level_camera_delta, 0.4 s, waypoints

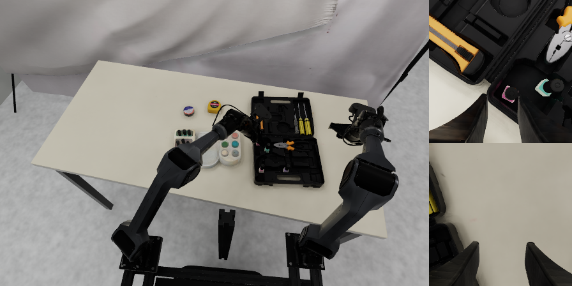R 491 825 513, 18 93 33, 89 -1 -46, 40. L 158 874 565, 43 86 28, 53 1 -85, 25. Camera 962, -1 86 51, 100 2 0

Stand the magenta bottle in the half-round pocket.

R500500500500500500501 L511512500500501500501
